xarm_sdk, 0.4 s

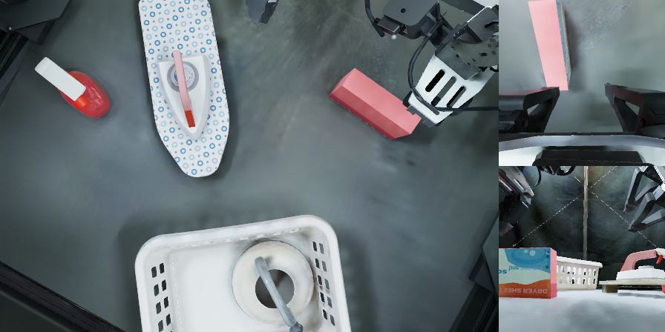R -71 -79 150, 85 41 -34, -40 7 -91, 48. L -102 173 117, 0 1 -100, -98 20 0, 58. Camera 149 23 759, -6 -3 -100, -48 88 0
right.set_servo_cartesian([-70.7, -78.7, 149.6, -110.5, 13.1, -69.1])
right.set_gripper_position(665)
left.set_servo_cartesian([-102.3, 173.5, 117.4, -179.9, 0.9, -101.2])
left.set_gripper_position(803)

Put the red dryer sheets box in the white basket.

right.set_servo_cartesian([-70.9, -78.8, 149.6, -110.4, 13.1, -69.1])
right.set_gripper_position(674)
left.set_servo_cartesian([-96.1, 168.1, 119.2, -179.3, 0.1, -100.9])
left.set_gripper_position(812)
